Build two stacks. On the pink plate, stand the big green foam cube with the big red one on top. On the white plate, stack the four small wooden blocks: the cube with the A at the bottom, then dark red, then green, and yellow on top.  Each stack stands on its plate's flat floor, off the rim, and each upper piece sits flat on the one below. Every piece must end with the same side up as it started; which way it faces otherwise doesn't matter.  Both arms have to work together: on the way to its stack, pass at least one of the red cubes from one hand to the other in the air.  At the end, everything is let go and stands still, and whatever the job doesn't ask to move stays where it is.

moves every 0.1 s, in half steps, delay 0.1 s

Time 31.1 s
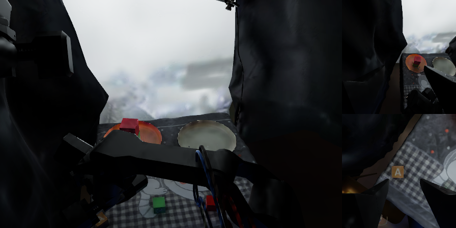C538 R461643335479595522573500568055 L441553349488559580599500514071

R496504499
hold
hold
hold
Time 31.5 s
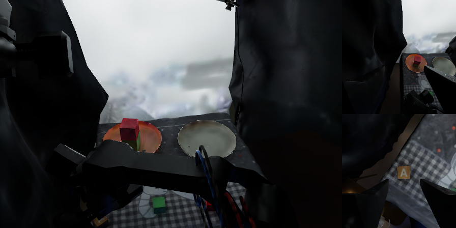C538 R460643335478595523573500568055 L441553350488559580599500514071

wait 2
R497510504
R495518507
R493524507
R493526505
R493524505
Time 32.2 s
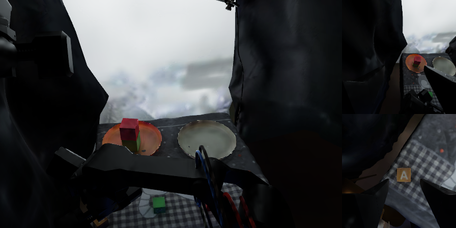C538 R459647337479595523574500568055 L441553350488559580599500514071

R495526507
R495524507500500500495
R493524505500500500495
R495522503500500500491
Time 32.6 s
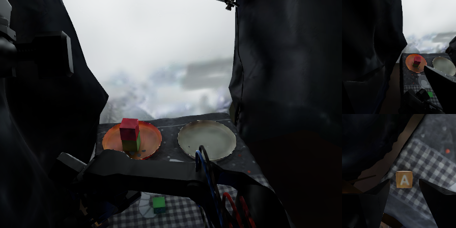C538 R458652338479595523574500568048 L441553350488559580599500514071

R495518503500500500494
R498510502500500500473
R500504500500500500480
R500500500500500500487
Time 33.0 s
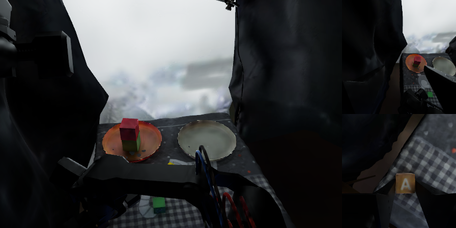C538 R458654338479595523574500568026 L441553350488559580599500514071

R500500500500500500494
R500498500500500500494
R500500500500500500494
R500474500500500500504
R502450498
R518430515
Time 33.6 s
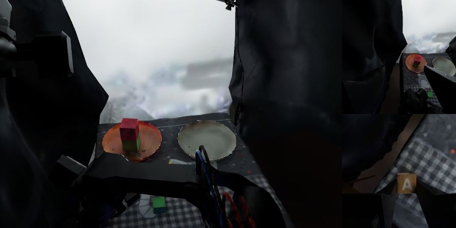C538 R458650338479595523574500568026 L441553350488559580599500514071

R534426529500504500500
R546440543500506500500
R550450545500506500500
R531474527
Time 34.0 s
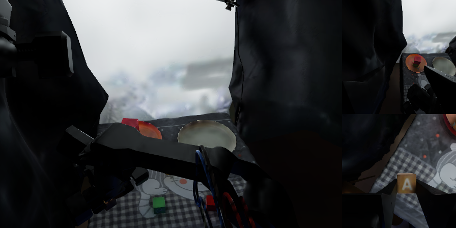C538 R465637346480595524576500565026 L441553350488559580599500514071

R509490507
hold
hold
hold
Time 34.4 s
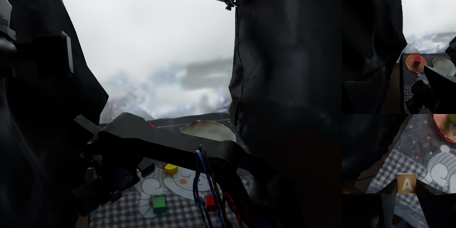C538 R467636347480595523576500565026 L441553350488559580599500514071

hold
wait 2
R508502513500502500500
R528508546500506500500
R558512591500514498500
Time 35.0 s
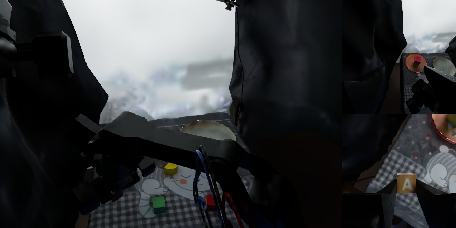C538 R469637350480595523577501564026 L441553350488559580599500514071

R587518629500518498500
R616520650500522498500
R643524658500524498500
R664526652500526498500
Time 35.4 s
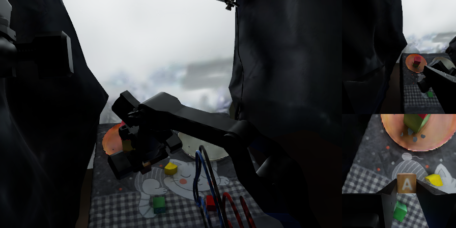C538 R491640378485595526586500551026 L441553350488559580599500514071

R675524636500526500500
R674522613500524500500
R653520586500520500500
R623516562500514498500
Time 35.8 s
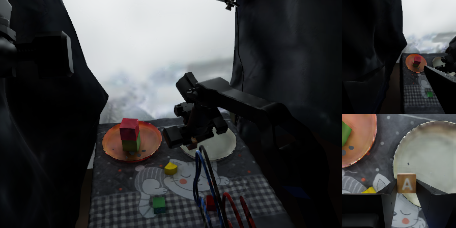C538 R525645402489595528593500536026 L441553350488559580599500514071

R574510533500508500500
R529502512
hold
hold
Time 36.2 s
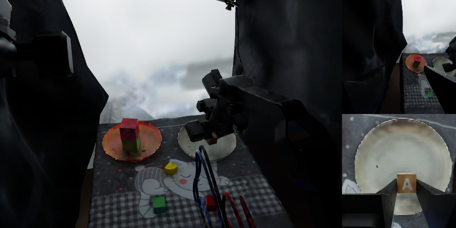C538 R534646406490595529595500533026 L441553350488559580599500514071

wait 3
R497508504
R495516509498502500500
R494522511
R494524511
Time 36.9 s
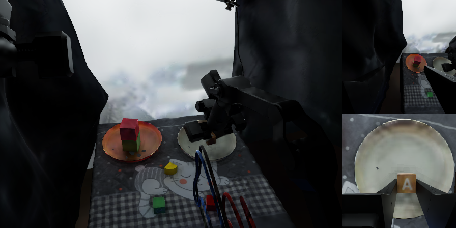C538 R534648407490595528595501532026 L441553350488559580599500514071

R497522508
R497518504
R500516502
R500518502
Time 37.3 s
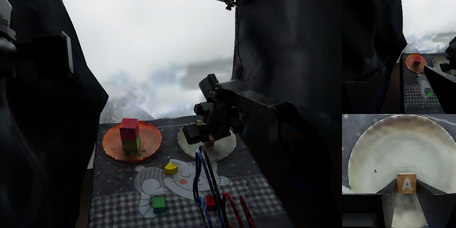C538 R533652408490595528595501532026 L441553350488559580599500514071

R500510500498500500525
R500502500498500500525
R502500500500500500516
R502502500
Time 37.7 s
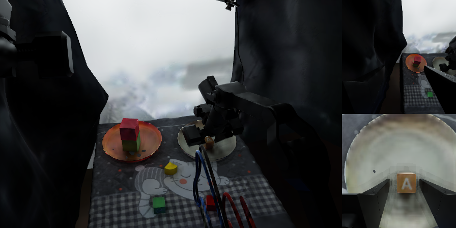C538 R533653408490596527595501532051 L441553350488559580599500514071

R503476490
R507446481
R503428452500508500500
R498428429498516500500
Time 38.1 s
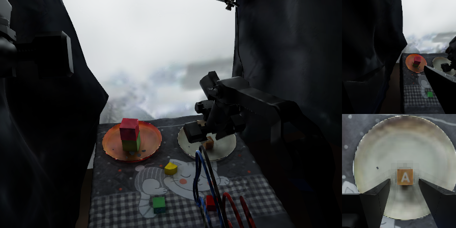C538 R534646405490596527595501531050 L441553350488559580599500514071

R494436412498522500500
R495440408498522500500
R494446412500520500500
R495450419500520500500
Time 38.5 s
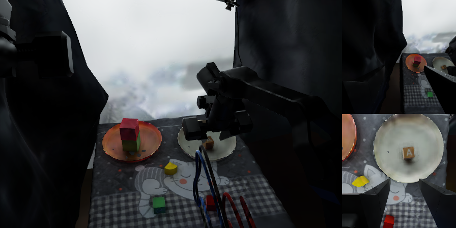C538 R532631387495596528599500517050 L441553350488559580599500514071

R498472453500512498500
R500490486
hold
hold
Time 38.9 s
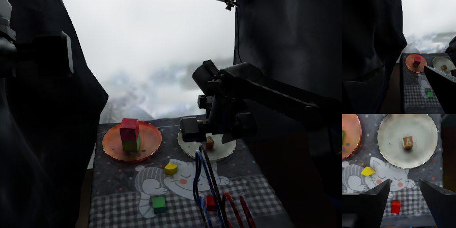C538 R531627381497596529599500511050 L441553350488559580599500514071

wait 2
R499504496
R493510481500502500500
R487518462500506500500
R483526445502508500500
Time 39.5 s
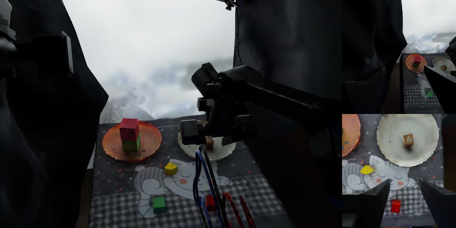C538 R530628377498596529600499510050 L441553350488559580599500514071

R483534433502510502500
R485540423502512502500
R491542418504512503500
R500544417504512501500
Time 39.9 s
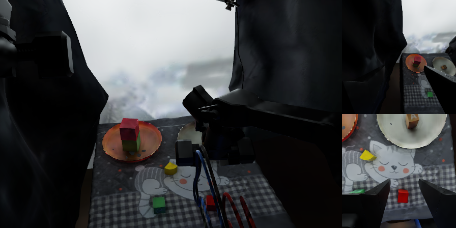C538 R527635362500595531600500502050 L441553350488559580599500514071

R505544422504512501500
R507538432504510503500
R507530449504506503500
R506518469
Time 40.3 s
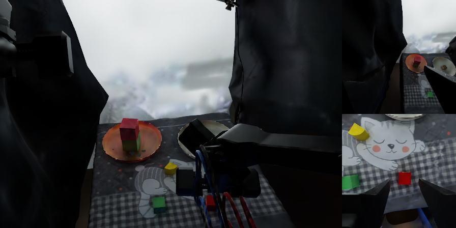C538 R529643348501594534600500496050 L441553350488559580599500514071

R502508488
hold
hold
hold
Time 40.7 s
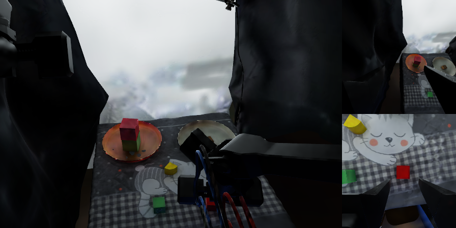C538 R529643347501594534600500495050 L441553350488559580599500514071

hold
R499508504500502500500
R499518510500504500500
R501524510
R501524510
R501524508
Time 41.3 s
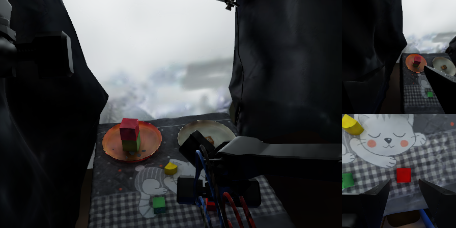C538 R529647349502594535600501493050 L441553350488559580599500514071

R501524508
R501524508
R501524508
R499522506500500500493
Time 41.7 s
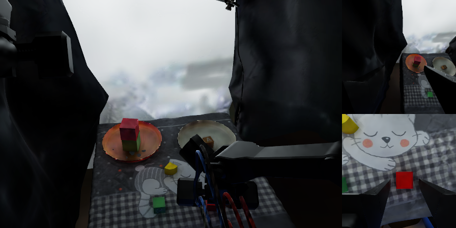C538 R529652351502594535600501493050 L441553350488559580599500514071

R499518506500500500493
R502512502498500500475
R502504500498500500478
R500500498500500500488
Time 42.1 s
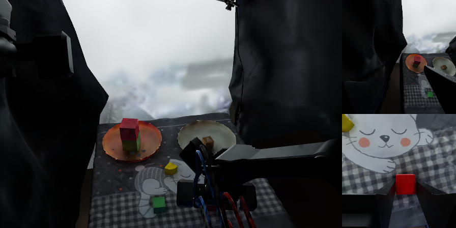C538 R529654351502594534600501493026 L441553350488559580599500514071

R500500498500500500494
R500502498500500500494
R500500500500500500494
R502472498500500500504
R502442498
R504424531500496500500
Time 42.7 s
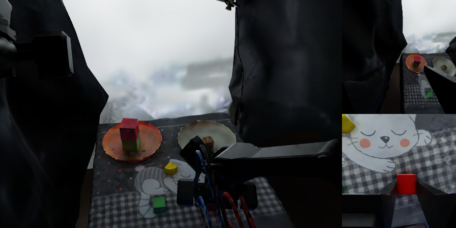C538 R529649351502594534600500493026 L441553350488559580599500514071

R508424560498492500500
R511430582498486500500
R512438589498482500500
R510446586498482498500
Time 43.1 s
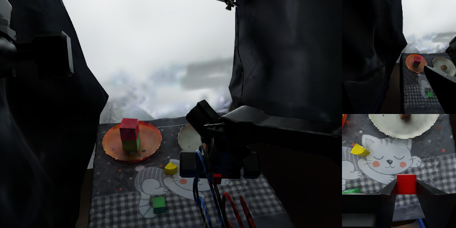C538 R531637364500594533600501499026 L441553350488559580599500514071

R511448582500482498500
R503470547500490500500
R500490514
hold
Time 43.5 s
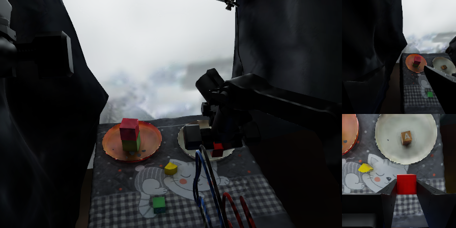C538 R532629377497595532600500509026 L441553350488559580599500514071

hold
hold
hold
R500506516500496500500
R500518555502486498500
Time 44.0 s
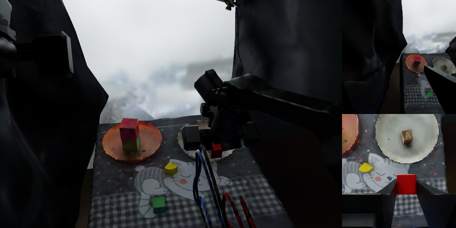C538 R532630377497595531600501509026 L441553350488559580599500514071

R505536594504474499500
R512550615504468499500
R517550609504470499500
R516536575504480499500
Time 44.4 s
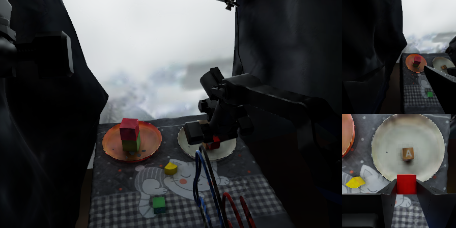C538 R535639397491594532596500528026 L441553350488559580599500514071

R505514533504492501500
R499502508
hold
hold
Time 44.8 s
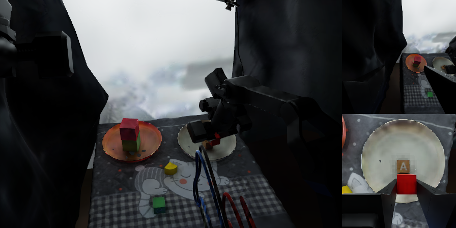C538 R536642401490594533595499531026 L441553350488559580599500514071

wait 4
R497500510
R494502517498498500500
R491502523
R491504523
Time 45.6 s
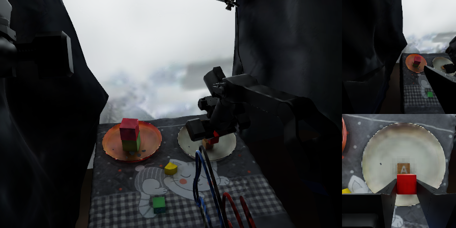C538 R534642404489594532595500532026 L441553350488559580599500514071

R491504523
R491504521
R494510513
R497512510
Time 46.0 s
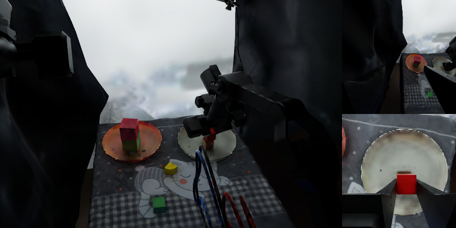C538 R533643408489594532595500532026 L441553350488559580599500514071

R497516504
R500514502
R500510500500498500526
R500502500500498500526
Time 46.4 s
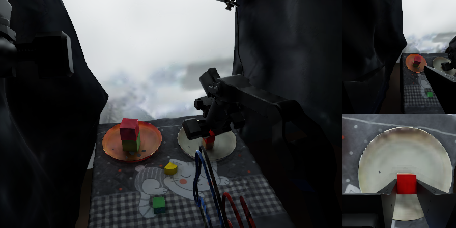C538 R533646408489594532595500532030 L441553350488559580599500514071

R498500500500498500516
hold
R503472490
R509444481
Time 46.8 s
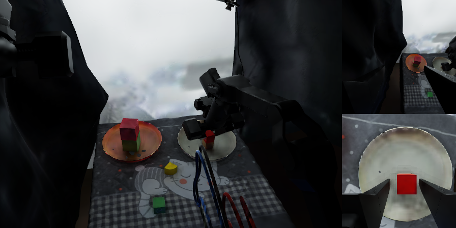C538 R533645408489594531594500533051 L441553350488559580599500514071

R493432461498504500500
R477434446498508502500
R479462463
R492488487
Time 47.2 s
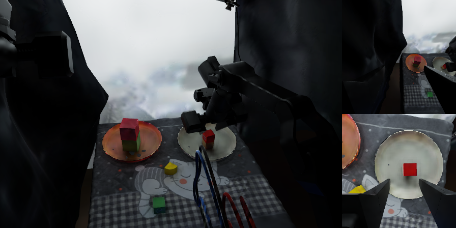C538 R529632400489594531595501530051 L441553350488559580599500514071

hold
hold
hold
hold
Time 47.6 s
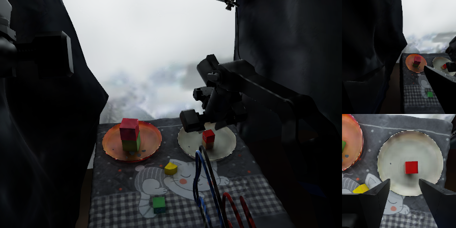C538 R530632400489594531596501529051 L441553350488559580599500514071

hold
R491502493
R467508473498502500500
R435514446496506499500
R410520419496510499500
R400524395496512499500
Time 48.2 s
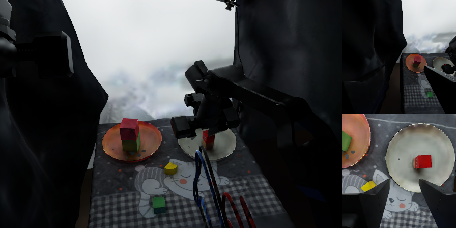C538 R519635390491595530596500526051 L441553350488559580599500514071

R400528377498514500500
R410530366500514500500
R422528362502514502500
R440528368502512502500
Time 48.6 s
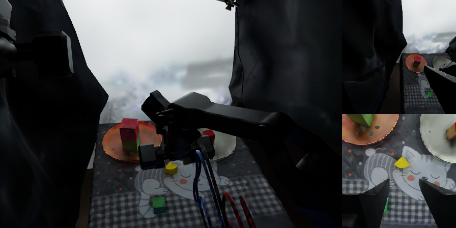C538 R500640364495595531598499518051 L441553350488559580599500514071

R459522387504510503500
R476516414504508501500
R489510448502506500500
R497504481
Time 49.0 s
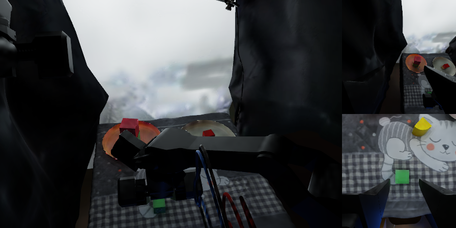C538 R495643347496594534599499512051 L441553350488559580599500514071

hold
hold
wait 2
R497508504502500502500
R497518508502498502500
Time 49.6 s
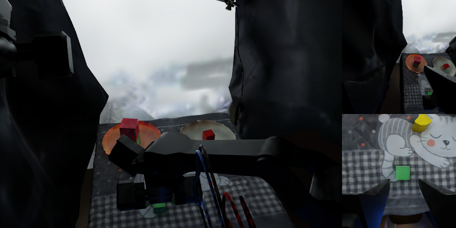C538 R494644346496594534599500511051 L441553350488559580599500514071

R497524508
R499524510
R499526508
R499526508
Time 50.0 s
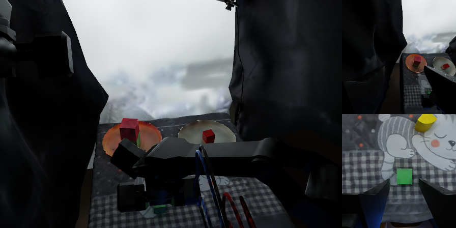C538 R494648348495594535599500512051 L441553350488559580599500514071

R499526508
R499524508
R499522506500500500493
R499518506500500502493
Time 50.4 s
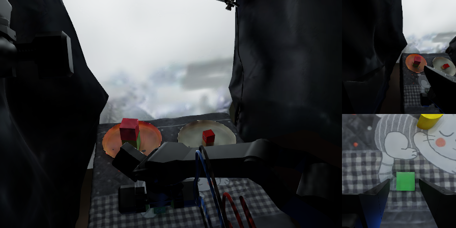C538 R494652350495594535599501512045 L441553350488559580599500514071

R499512504500500500476
R502506500498500500478
R500502500498500500488
R500502500500500500495
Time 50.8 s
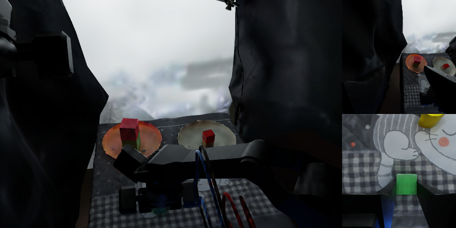C538 R494654350495594535599501512027 L441553350488559580599500514071

R500502500500500500495
R502502498500500500495
R500500500500500500505
hold
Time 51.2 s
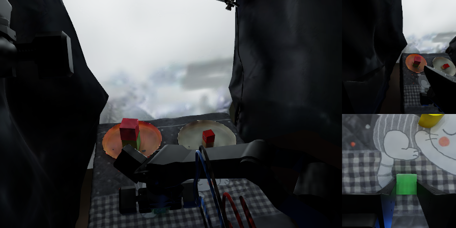C538 R494654350495594535599501512027 L441553350488559580599500514071

hold
hold
R500470498
R502440498
